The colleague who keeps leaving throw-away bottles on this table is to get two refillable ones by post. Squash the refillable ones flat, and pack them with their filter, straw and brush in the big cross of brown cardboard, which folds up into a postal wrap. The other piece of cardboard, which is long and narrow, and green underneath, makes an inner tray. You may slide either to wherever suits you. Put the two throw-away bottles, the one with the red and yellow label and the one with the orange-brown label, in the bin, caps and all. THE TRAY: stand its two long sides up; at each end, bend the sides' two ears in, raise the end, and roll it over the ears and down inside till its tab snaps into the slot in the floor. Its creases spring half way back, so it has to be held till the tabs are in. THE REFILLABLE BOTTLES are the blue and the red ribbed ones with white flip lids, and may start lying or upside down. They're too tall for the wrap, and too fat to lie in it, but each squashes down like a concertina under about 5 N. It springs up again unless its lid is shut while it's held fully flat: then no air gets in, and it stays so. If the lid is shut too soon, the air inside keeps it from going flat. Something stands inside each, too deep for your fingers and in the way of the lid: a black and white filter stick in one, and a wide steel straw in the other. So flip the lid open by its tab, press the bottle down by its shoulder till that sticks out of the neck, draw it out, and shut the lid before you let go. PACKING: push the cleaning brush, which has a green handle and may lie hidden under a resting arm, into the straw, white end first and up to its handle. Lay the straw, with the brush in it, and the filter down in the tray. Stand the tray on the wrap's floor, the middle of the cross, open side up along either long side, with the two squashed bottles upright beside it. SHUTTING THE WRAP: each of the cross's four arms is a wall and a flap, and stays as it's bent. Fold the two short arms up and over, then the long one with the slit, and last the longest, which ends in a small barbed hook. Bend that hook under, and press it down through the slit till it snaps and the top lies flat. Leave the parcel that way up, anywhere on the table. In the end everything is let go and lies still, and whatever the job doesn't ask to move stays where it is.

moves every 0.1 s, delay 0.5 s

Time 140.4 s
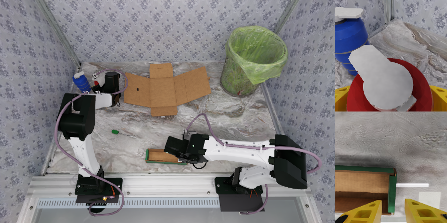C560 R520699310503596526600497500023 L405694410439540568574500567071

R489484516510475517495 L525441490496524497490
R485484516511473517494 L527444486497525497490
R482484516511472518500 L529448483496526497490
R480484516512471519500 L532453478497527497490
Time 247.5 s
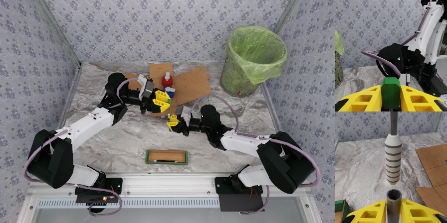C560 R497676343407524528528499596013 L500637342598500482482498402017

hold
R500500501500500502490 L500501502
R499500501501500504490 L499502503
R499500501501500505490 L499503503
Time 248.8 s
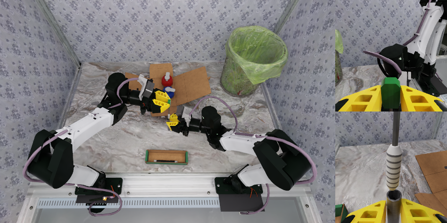C560 R496675343406518528528496596013 L500638342598501482483496402017

R501502500 L500503502
L500502502
hold
hold
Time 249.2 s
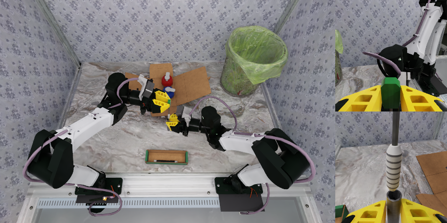C560 R496676343405518527527498596013 L500638342598501482482496402017

hold
hold
L499502500
L498504500
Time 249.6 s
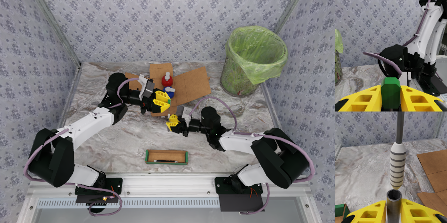C560 R496676342405518527527499596013 L500638342598501482482496402017

L497506500
L496508499
L497512498
L498515498
L499515498
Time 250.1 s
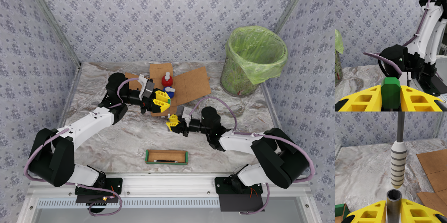C560 R496676342405518527527499596013 L500638342598501482482497402017

L500515498
L500515498
L499514498
L499515498
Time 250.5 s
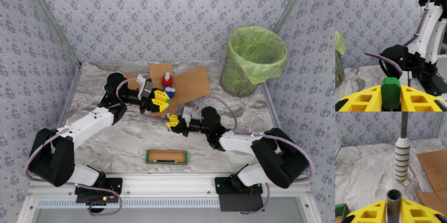C560 R496676342405518527527499596013 L499639343598500482482498402017

L499515498
L499514498
L500515499
L500517499
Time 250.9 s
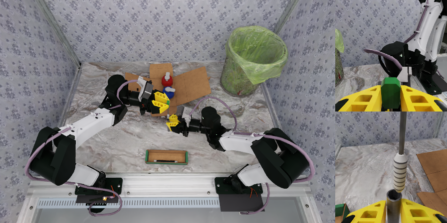C560 R496676342405518527527499596013 L499641343598500482482498402017

L500518499497499501490
R499498501 L500517499497499502490
R499497501 L500515499496499502490
R499496501 L500514500496499502490
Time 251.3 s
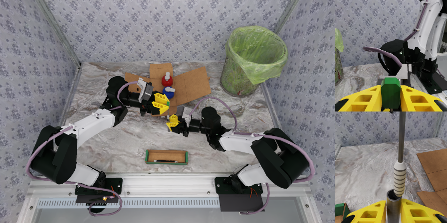C560 R497676342405518527527499596013 L499642342598500482482500402017

R499496501 L500514500495499502490
R499496501 L500514500496499502490
R499496501 L500514500495499502490
R499495501 L500513501495499503490
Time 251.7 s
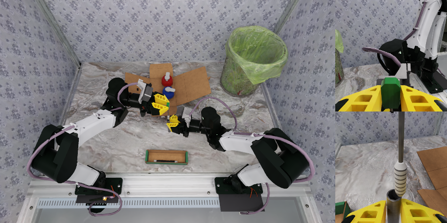C560 R497677342406519527527500596013 L499643342598499482482501402017

R499494501503500502490 L500512501494500503490
R499492502503500502490 L501509501495500502490
R499492502503500502490 L501508501495500502490
R498491502504500503490 L500500500500500500490
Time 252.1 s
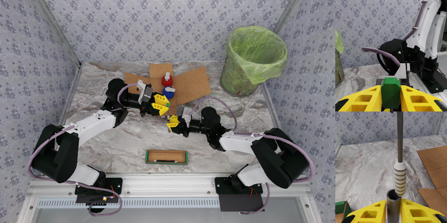C560 R497678342406520527527500596013 L499644342598499481482502402017

R498490502504500503490 L500500500
R498490502504500503490
R498490502504500503490
R499491502504500503490 L500493500
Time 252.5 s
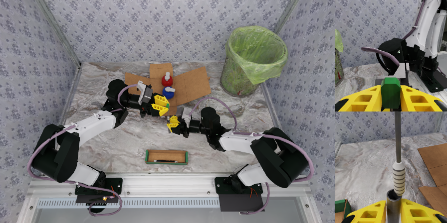C560 R497679342406521527528501596013 L499645342598499482482501402017

R499491501504500503490 L500486500
R499491501503500502490 L500478500
R498492501502500502490 L500471499
R499496500 L500475498
L500479496
R500503499497500498490 L499483496
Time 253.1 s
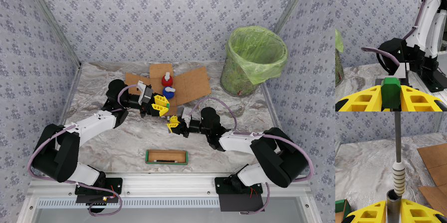C560 R497679342406520527528501596013 L499644342598499482482502402017

R500505499497500498490 L499484496
R500505499497500498490 L499484496
R500504499497500498490 L499484495
R500504499497500498490 L499484496
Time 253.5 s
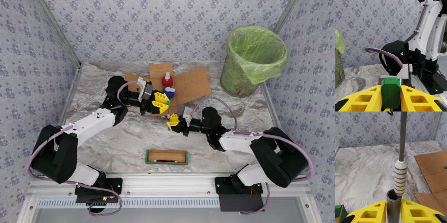C560 R497675343405516529528497596013 L499641343598500482482500402017

R501507499497500498490 L499482497505500498490
R502511499495501497490 L499482497506500497490
R502514500495501496490 L499485498506500497490
R502513500495501497490 L500491499505500498490
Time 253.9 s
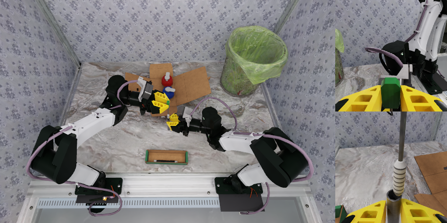C560 R496675343405515528528496596013 L499642343598501482482496402017

R502513500495501497490 L500495500503500498490
R502511500496501497490 L500496500503500499490
R502511500496501497490 L500497500
R501509500497500498490 L500498500
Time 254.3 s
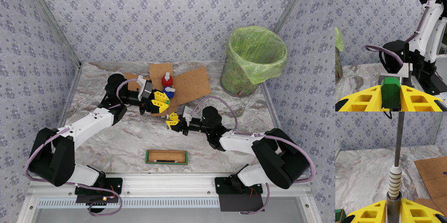C560 R496673343405514528528495596013 L499639342598501482482497402017

R501506500
R501504500
R500504500
R500504499
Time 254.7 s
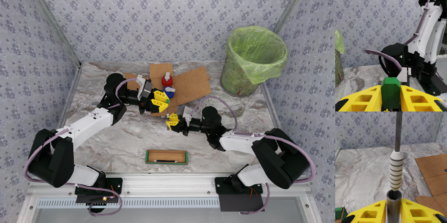C560 R496675343405516528528498596013 L499638342598500482482498402017

R500504500
R500502499
hold
hold
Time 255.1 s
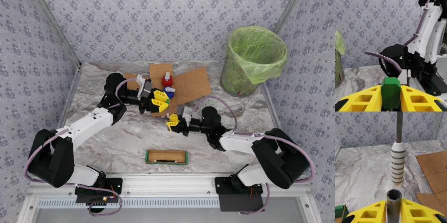C560 R496675343405517527528498596013 L499638342598500482482499402017

hold
L500500501499500499490
L500501502497500499490
L500503502495500500490
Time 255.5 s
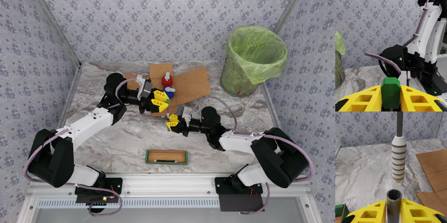C560 R496676343405518527528499596013 L499638342598500482482500402017

L500507503493500501490
L500510503492501502490
L500511502493501502490
L501512503493501502490
L501512503493500502490
L501513503493500502490
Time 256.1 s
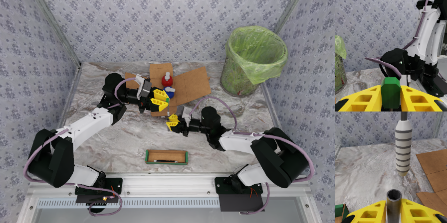C560 R496676343405518527528499596013 L499636342598498482482502402017

L501514503494500502490
L501514503495500502490
L500512502496500502490
L500507501
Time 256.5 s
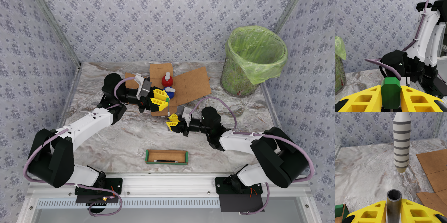C560 R496676343405518527528499596013 L499635342598497482482501402017

L499503500
hold
hold
hold
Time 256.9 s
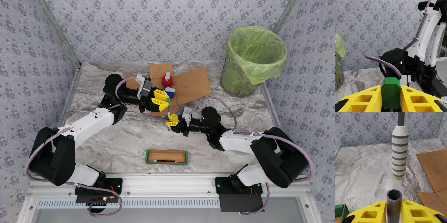C560 R496676343405518527528499596013 L499638343598498482482497402017

hold
hold
L500503499
L499505499
L499507499
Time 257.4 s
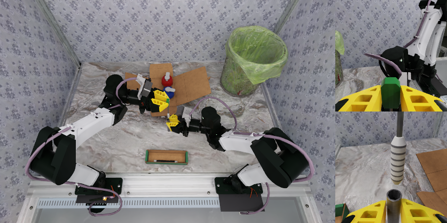C560 R496676343405518527528499596013 L499638343598498482482496402017

L499506499
L499506499
L500506500
L500505500
L500504501503500499490
L500505500504500498490
L500505501503500499490
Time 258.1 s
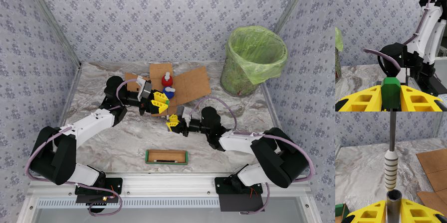C560 R496676343405518527528499596013 L499641342598499482482493402017

R500498501 L501507501
R500497501 L501509501
R499497501 L501510502
R499496501 L501512502
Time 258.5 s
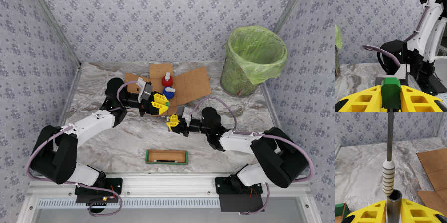C560 R497677342406518527528499596013 L498643342598499482482493402017

R499495501 L501514502
R499495501 L501514502
R500495503 L501510501
R500496503 L501507502
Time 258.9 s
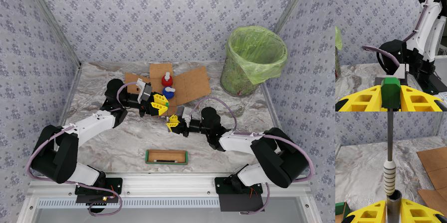C560 R497678342406519527528500596013 L498644342598499482482495402017

R500497503 L501504501
R500499503 L500503501
R501501502 L500502501
R501501502 L500502501
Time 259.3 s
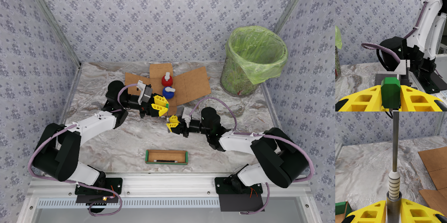C560 R496677342405518526526500596013 L499646342598499482482495402017

R501501502 L500501501
R501501502 L500501501
R500501502
R501501502
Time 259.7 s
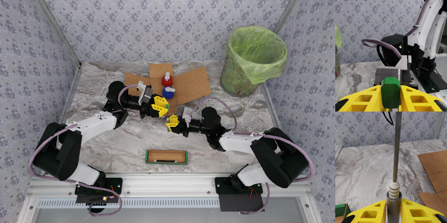C560 R496676342405517526526499596013 L499647342598499482482495402017

R501501502
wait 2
L500506500
L501513500
L501519500
L502521500500500498490
L502520498
L503518497500500497490
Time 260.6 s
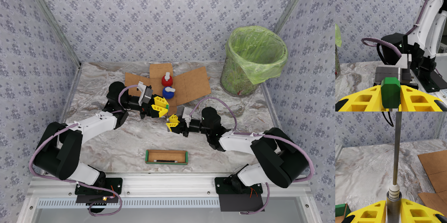C560 R496676342405517526526499596013 L499648342598499482482495402017

L504514496
L505513497
L504512498
L505510497
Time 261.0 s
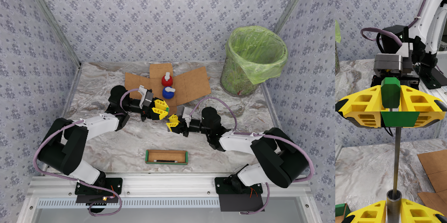C560 R496676342405517527527499596013 L499656342598499482482494402017

L504508497
L504504497
L504504497
L504504497500501500490
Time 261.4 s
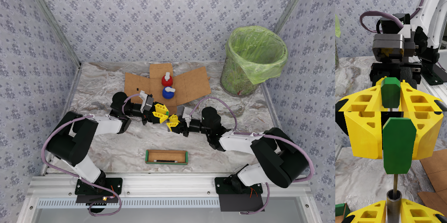C560 R497676342405517527527499596013 L499662342598498483483494402017

L504506497
L505507497
L505507497
L504505497
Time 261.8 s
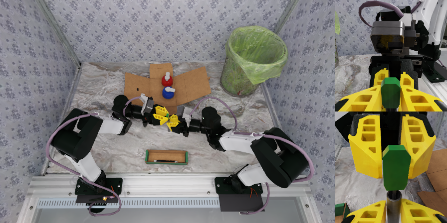C560 R497676342405518527527499596013 L499665342598497483483495402017

L504502496
R499498500 L504501496
R499498500 L504501497
R499498500 L504501497
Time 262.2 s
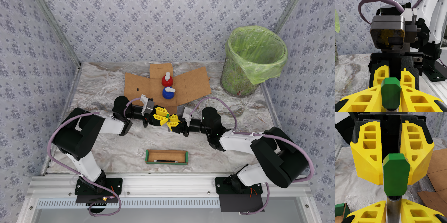C560 R497677342405518527527499596013 L499667342599497483483494402017

R499498500 L504501497
R499498500 L503501497
R499498500 L503501498
R499498500 L502501498
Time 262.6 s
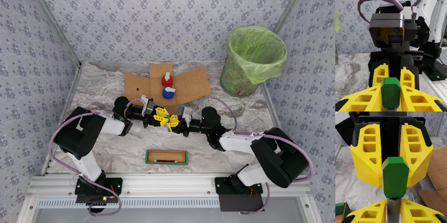C560 R497677342405518527527500596013 L499667342598497483483495402017

R499498500 L502501498
R499497500 L502501498
R499497501 L502501499
R500497501 L502500499
R500497501
R499496501
R499497500
R499497501 L501499499499500500514
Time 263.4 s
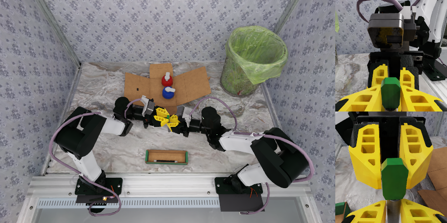C560 R497677342405519527527500596013 L499668342598497483483495402017

R499497501 L501498499
R500497501 L500496499500500500511
R501503499 L496495505
R501506498 L484477508500498500511
R501507498 L474458510500498500511
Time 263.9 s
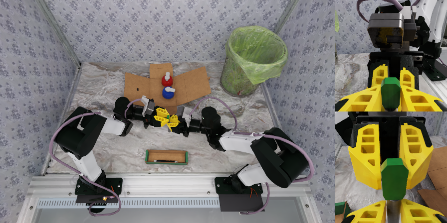C560 R497677342406519527527500596013 L500668342598497483483495402019

R502506498 L476459508501499500505
R502506498 L482465505
R501506498 L492479502
R501506498 L494488502
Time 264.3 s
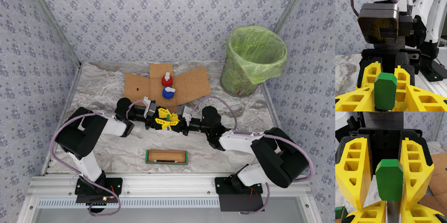C560 R496675343405516527527498596013 L501668340598497481481494402035

R501506498 L495487503
R501506498 L495486503
R501506498 L496486502
R501506498 L496488502
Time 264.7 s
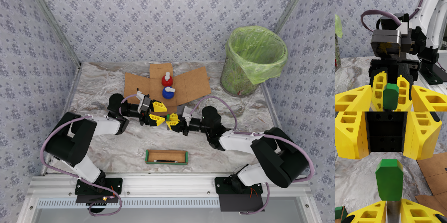C560 R496675343405516527527498596013 L496661342599497483483494402041

R501505498 L497493502
R501504499 L499498501
R501504499
R501503499
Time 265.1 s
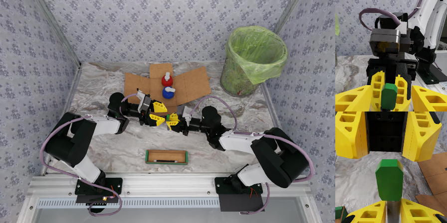C560 R496675343405516527527498596013 L496659342598498482481493402041

R501502499
hold
hold
hold
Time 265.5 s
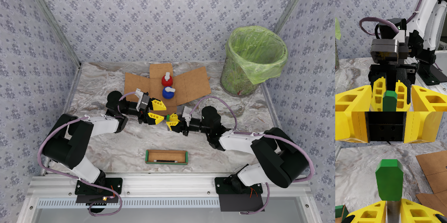C560 R496676343405517527527499596013 L495657342598497482482494402041

hold
L491503502498493504500
L482505503496487508500
R493502494500501492490 L474511502495481512500
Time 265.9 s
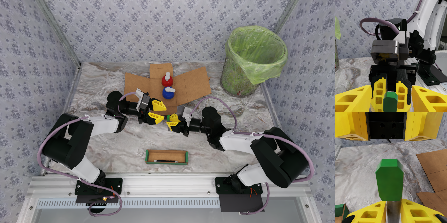C560 R497676343405518527527499596013 L495657342598497482482494402041

R487504488499501484490 L472524501493478515500
R485503482500500478490 L474540501488477518500
R485497484502499477490 L474549502486477520500
R492500486502499475490 L473549502486477521500
R498506485500499472490 L472546502487477521500
R501509485498498471490 L471543501488478521500
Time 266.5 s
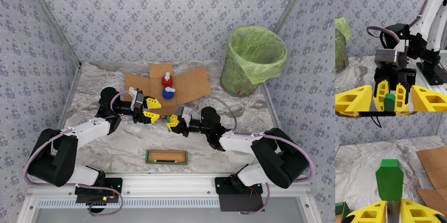C560 R496679340407525527528500596013 L488652341600503495495497400041

R503507485498498472490 L470542501488478520500
R504506486497497473490 L469541501488478520500
R505508486496497472490 L468539501489478520500
R505511487495496471490 L466538501489478520500
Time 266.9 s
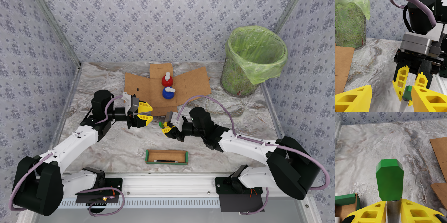C560 R491679334414545524524494597013 L480658342597519516519489402041

R505515486494496470490 L465536502490478520500
R507516485493496470490 L463534503490478520500
R508516485493497471490 L463531503490478519500
R508516484493497471490 L461528503491478519500
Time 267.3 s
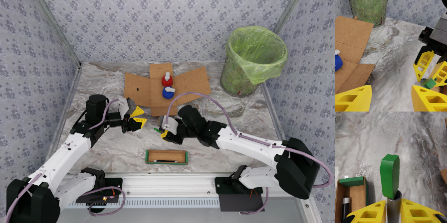C560 R491680330427566521519490598013 L471664342587536534541487410041

R508516483493497471490 L461523503492478519500
R508517482493497472490 L461519503493479518500
R509517482493498474490 L464514504494481516500
R510516484494499478490 L469509505495483513500
